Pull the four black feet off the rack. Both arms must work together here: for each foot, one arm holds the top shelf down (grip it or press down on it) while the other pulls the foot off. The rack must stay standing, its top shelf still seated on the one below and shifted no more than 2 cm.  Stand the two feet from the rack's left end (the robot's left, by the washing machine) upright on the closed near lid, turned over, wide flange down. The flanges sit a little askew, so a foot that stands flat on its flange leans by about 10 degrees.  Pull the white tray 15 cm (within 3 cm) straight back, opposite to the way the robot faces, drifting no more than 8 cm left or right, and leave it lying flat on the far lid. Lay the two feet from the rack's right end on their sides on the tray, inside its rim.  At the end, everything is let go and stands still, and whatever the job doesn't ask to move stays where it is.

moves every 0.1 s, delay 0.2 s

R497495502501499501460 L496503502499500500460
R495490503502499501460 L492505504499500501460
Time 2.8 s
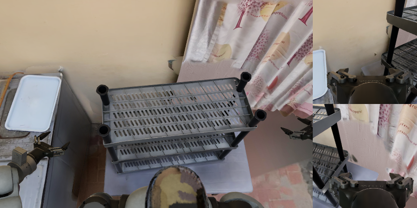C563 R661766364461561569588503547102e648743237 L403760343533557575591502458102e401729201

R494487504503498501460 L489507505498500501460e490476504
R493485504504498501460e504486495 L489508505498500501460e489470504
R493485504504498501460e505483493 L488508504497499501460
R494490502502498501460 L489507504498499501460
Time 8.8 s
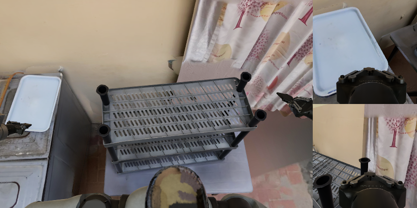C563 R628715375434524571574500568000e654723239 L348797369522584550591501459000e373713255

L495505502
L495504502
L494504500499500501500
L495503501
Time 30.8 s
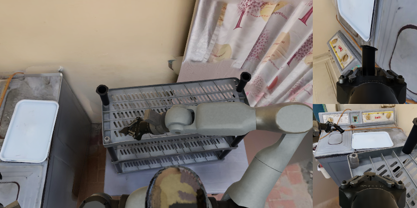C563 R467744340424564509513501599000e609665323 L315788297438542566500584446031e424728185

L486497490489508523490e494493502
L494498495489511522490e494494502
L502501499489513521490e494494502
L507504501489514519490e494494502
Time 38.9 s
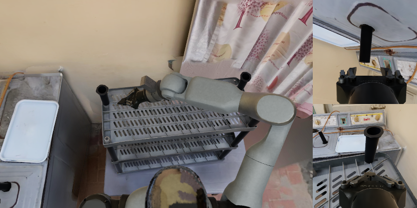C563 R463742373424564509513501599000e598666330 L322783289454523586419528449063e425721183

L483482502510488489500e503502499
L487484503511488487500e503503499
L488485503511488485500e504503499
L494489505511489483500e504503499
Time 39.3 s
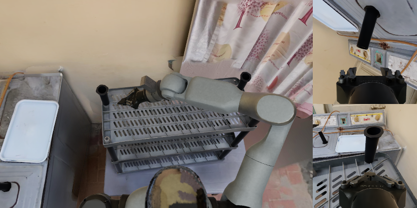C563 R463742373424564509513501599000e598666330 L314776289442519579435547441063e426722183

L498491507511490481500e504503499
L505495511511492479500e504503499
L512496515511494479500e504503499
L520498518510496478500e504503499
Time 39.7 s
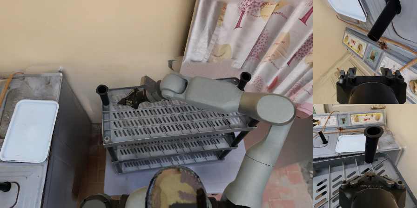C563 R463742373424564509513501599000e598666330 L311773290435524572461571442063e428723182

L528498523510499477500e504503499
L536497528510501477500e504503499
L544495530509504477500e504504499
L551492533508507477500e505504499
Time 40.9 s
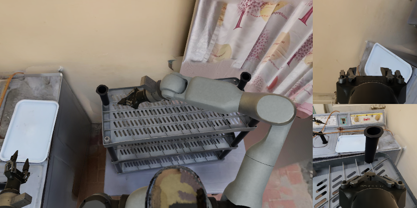C563 R463742373424564509513501599000e598666330 L368760323488538592535588468063e433726181

L551476508504512492500e503502499
L545478506504511494500e503502499
L539482503503510495500e502502500
L531486501502508496500e502502500
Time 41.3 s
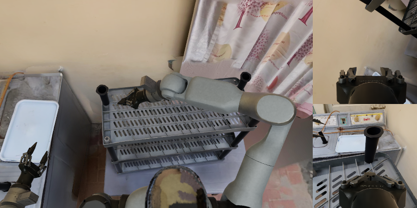C563 R463742373424564509513501599000e598666330 L390750328510531594542585467063e434726181

L522490501502505497500e502501500
L512494500501503499500e501501500
L505498500e500501500
hold
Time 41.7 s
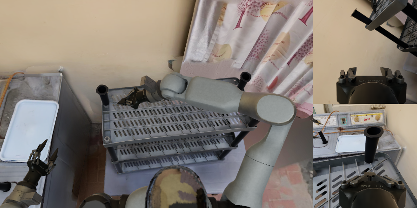C563 R463742373424564509513501599000e598666330 L402744328521527594543584466063e435727181

hold
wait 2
L502500503500501498500e497502502
L509500510502503491500e487507506
L517500520504506483500e475513513
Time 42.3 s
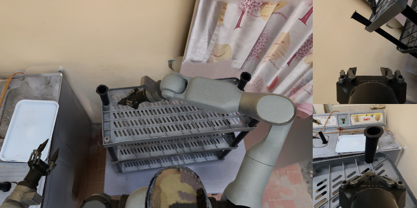C563 R463742373424564509513501599000e598666330 L403744329522527594543584466063e433728181

L524500527504510477500e463518521
L531498533503513472500e454521530
L535497537501515468500e449521538
L539496538498518467500e446519547
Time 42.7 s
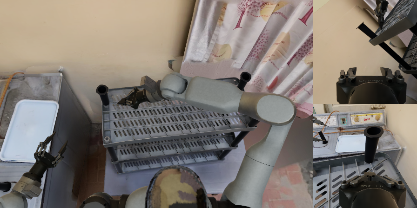C563 R463742373424564509513501599000e598666330 L412742338539513591560572464063e422733188

L539496538496520467500e446515554
L538496537493520470500e449510559
L535497534490519473500e454503561
L531497531490518477500e460496560
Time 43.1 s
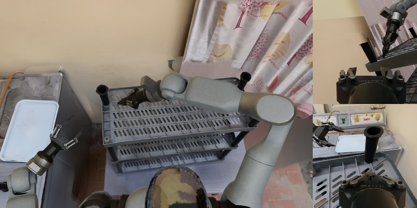C563 R463742373424564509513501599000e598666330 L428739354563490577574537444063e400739207

L526499529489516482500e466491558
L519501526489514486500e473488552
L514501522491511489500e480487543
L508502517493506493500e487488530
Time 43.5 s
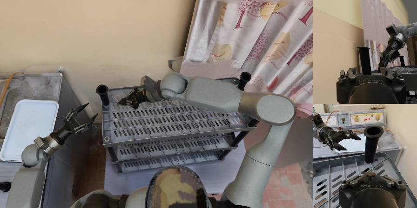C563 R463742373424564509513501599000e598666330 L441736366575476561564505423063e384738229

L504503510495503497500e493492517
L501503504498502499500e498497507
L499502501
L499502501
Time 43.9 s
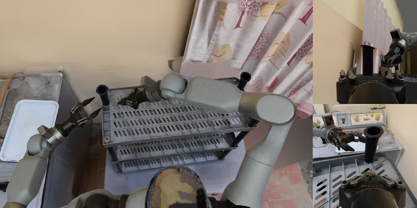C563 R463742373424564509513501599000e598666330 L445735372578474557557493418063e379734241

hold
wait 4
R500502500501500500500 L504499503
R499505499 L509497507
R499507497 L513496508499499500500
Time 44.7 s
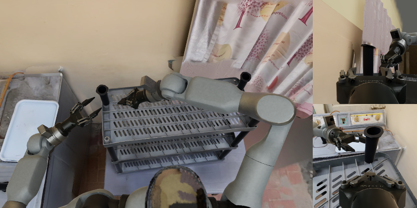C563 R463742373424564510513500599000e598666330 L445736372578474556556493418063e379734242

R499507497 L513496507
R499505498 L511498503
R500506499 L510497505
R500508499 L511497507
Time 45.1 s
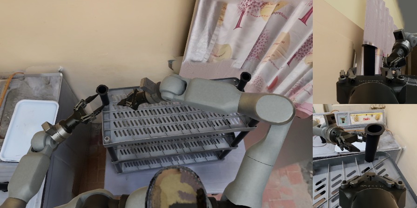C563 R463744373424564510513500599000e598667330 L449734375578474557557492419063e378732245

R500508499e503510505 L511496506
R500508499e503510505 L509498504
R502510498 L507498504
R502510498 L505499502500501500460
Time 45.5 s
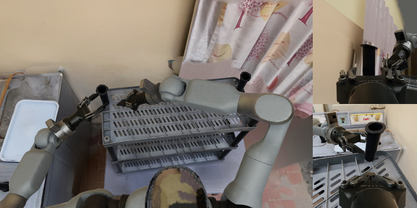C563 R462745373423563511513499599000e598668331 L452733378578474557557492419063e376731248

R503509497 L502499500500500500460
R503509497 L500500500500500500460
R503509497 L500500499500500500467
R503509497 L501500498500501500471
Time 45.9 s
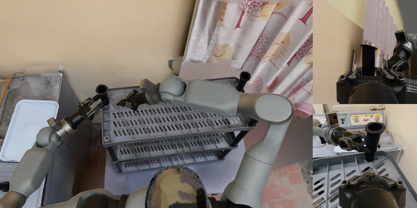C563 R462745373423563511513499599000e598669332 L454733379578474557557492418032e376730250

R503509497 L501500499500501500471
R503509497 L501500499500500500471
R503509497 L501494499
R503509497 L501488499
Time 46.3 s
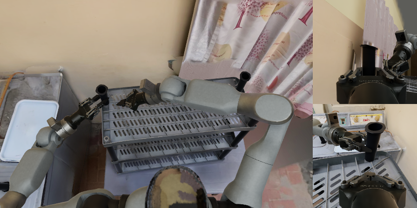C563 R462745373423563511513499599000e598669332 L454733379578474557557492418031e376730250

R503509497 L501489499
R503509497 L501484500
R503509497 L501479500
R503509497 L500479500503500499490
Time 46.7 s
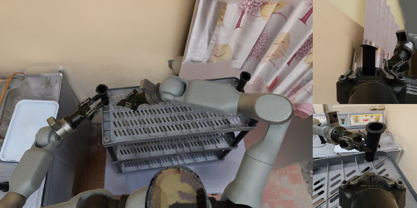C563 R462745373423563511513499599000e598669332 L454733379578477558557490419031e376730249

R503510497 L500477500504500499490
R503509497e502507503 L500490500
R503509497e503507503 L501489500
R504509497 L500489500
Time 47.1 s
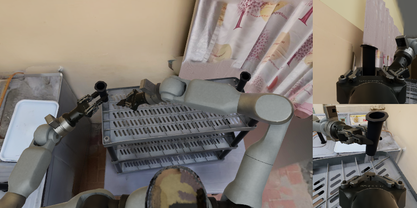C563 R461745373423563511513499599000e598670332 L454726379578475557557492418031e376730248

R504509497 L499490500
R504509497 L499491501
R504509497 L500494501
R504503497 L500492500
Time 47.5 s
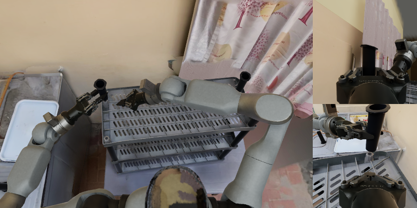C563 R461745373423562511513499599000e599671332 L454722380578475557557492418031e376731248

R504497497 L500490500
R503492498 L499488501
R501487499 L499489501
R500487501 L500492500
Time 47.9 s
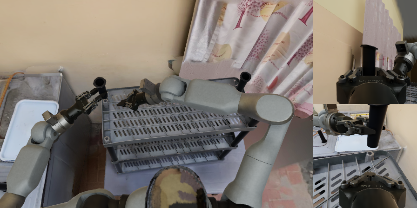C563 R462745372424564510513500599000e599670332 L454719380578475557557492418031e376731248

R500493501 L500496500
R501497501
R501498501
R501498501
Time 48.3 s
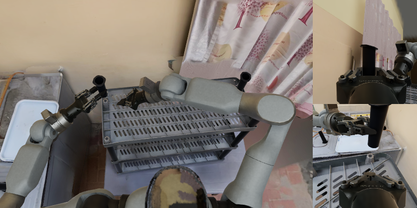C563 R462742372424564510512500599000e599669331 L454717380578474557557493418031e377731248

R501498501
R501498501
R501498501
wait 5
L500500499e500501499
L499501498501499502490e501503497
L498503496503498504490e502505494
L498504495506498506490e504508491
L497505494507496507490e505511489
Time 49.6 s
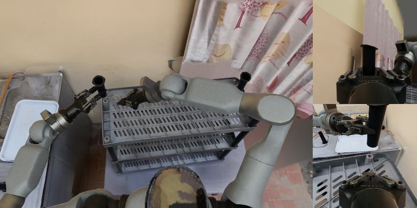C563 R463742373424564510513500599000e599669331 L453717380578475558558495419031e377732247

L495505492509495508490e507513485
L493506491510494510490e509515482
L491507491511493512490e511516481
L490506491512492514490e513517479
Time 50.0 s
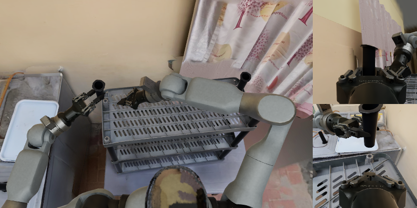C563 R463742373424564510513500599000e599669331 L451719377577478560563511423031e380737242

L488508491512491515490e515518478
L485508491513490516490e517519476
L483509491513489517490e519520475
L480509491513488518490e522519475
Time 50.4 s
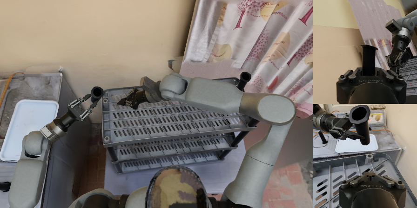C563 R463742373424564510513500599000e599669331 L446723374573484566567537436031e385744233

L478510491512487519490e524519475
L475511491511486520490e525518475
L473511491511486521490e527517476
L471511490510486522490e528516477
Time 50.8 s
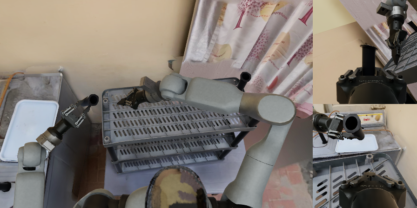C563 R463742373424564510513500599000e599669331 L437728370563491577562566457031e395753223

L469511489508486522490e529515478
L468511488506485522490e530514479
L466512486505485522490e531513480
L467512485504486521490e531511482
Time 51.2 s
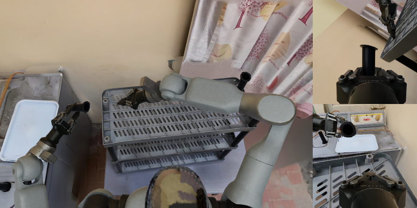C563 R463742373424564510513500599000e599669331 L423733366547499588543587478031e407759214

L467512484502487521490e530510484
L468511483501488520490e528508486
L469510482500488518490e528506487
L472511482498488517490e526505488
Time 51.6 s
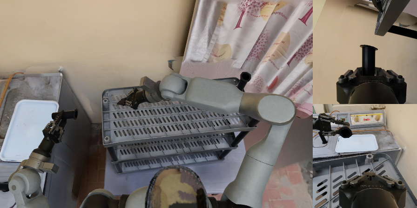C563 R463742373424564510513500599000e599669331 L409739360526507596517598488031e420764207

L475509483498490515490e524504490
L478507484498492513490e520503492
L480507485497493511490e518502494
L485506488498494509490e515502495
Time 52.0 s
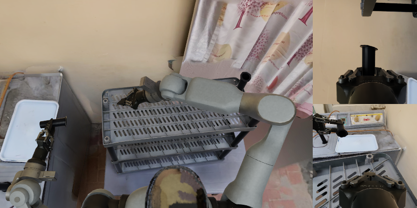C563 R463742373424564510513500599000e599669331 L397743352508514599496599487031e430766203

L490505491498496507490e511501496
L495503495499498504490e506500497
L498502498e502499499
hold
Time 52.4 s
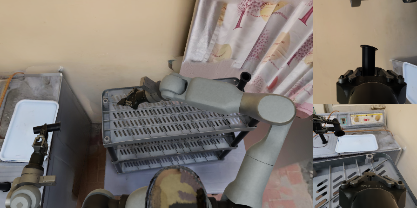C563 R463742373424564510513500599000e599669331 L391745348498517599485598483031e436767201

hold
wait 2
L497503499499499500490e499497498
L485510498498495500490e498494495
L469520496497491501490e498489491
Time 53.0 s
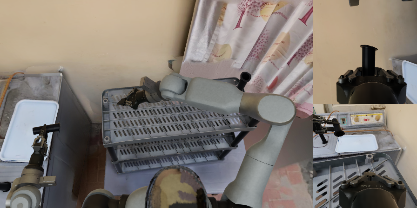C563 R463742373424564510513500599000e599669331 L390745347497517598484597483031e436767200

L454531491495488502490e497484488
L442540484494484505490e496479485
L435545477493482509490e496474482
L433548468491483512490e495470482
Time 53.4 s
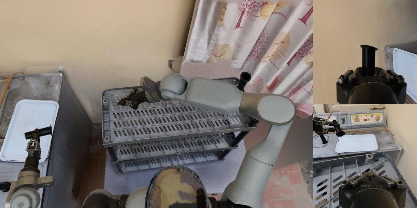C563 R463742373424564510513500599000e599669331 L376754344482521596484596476031e436762196

L433547459490484516490e494467482
L438542453489487521490e494464482
L449538449487491524490e495462483
L462532449486496526490e495461485
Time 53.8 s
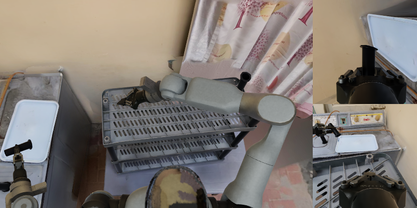C563 R463742373424564510513500599000e599669331 L349771330455525586471587460031e434749189

L477527453485502527490e495460488
L491525457485507526490e495462490
L503524462485510524490e496464492
L512525466485512521490e496467495
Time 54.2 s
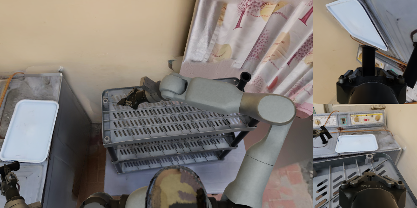C563 R463742373424564510513500599000e599669331 L337781310444520580442560444031e433733183

L519524471486514517490e496471496
L521522475488513512490e497476498
L517517480491510508490e498483499
L510510488495506505490e498490500
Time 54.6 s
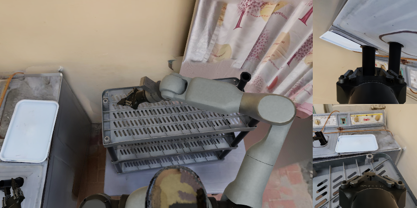C563 R463742373424564510513500599000e599669331 L344790298454522586419528449031e432721181

L502504495498502502490e498497500
hold
hold
hold
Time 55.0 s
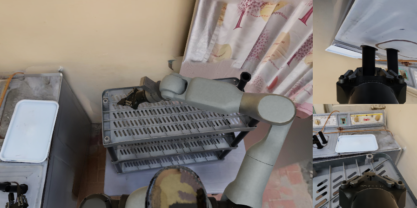C563 R463742373424564510513500599000e599669331 L348794294459526588414520454031e432717180

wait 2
L500503500
L500505500
L500507500
L500507500e503511500
L500509500e503513500
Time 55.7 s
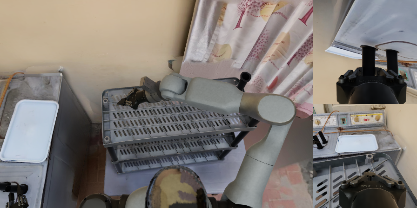C563 R463742373424564510513500599000e599669331 L347795294459526588414520454031e431718180

L499510499
L500510499
L500508499
L500504500500500500530
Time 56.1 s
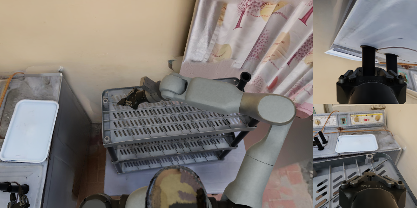C563 R463742373424564510513500599000e599669331 L347799294459526588413520454031e432721181

L500502500500500500530
L501502499500500500526
L501501500500500500508
hold
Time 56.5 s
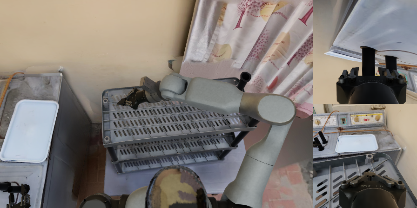C563 R463742373424564510513500599000e599669331 L347800294459525588413520454055e432722181

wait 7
L500496497500500500505
L500492494500500500505
L500489492
L500488493
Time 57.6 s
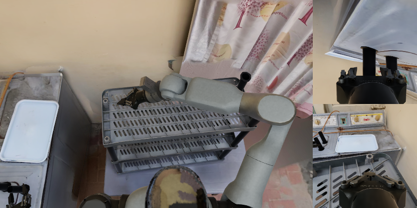C563 R463742373424564510513500599000e599669331 L348799293459526588413520454061e432722181

L501488493
L501488493
L501489493
L500488493
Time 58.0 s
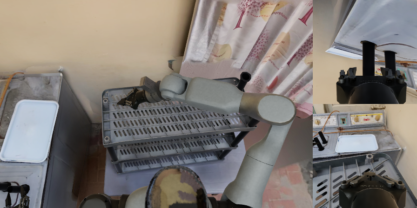C563 R463742373424564510513500599000e599669331 L348795291459526588413520454063e434718179

L500488493
L500488493
L501489493
L501489493
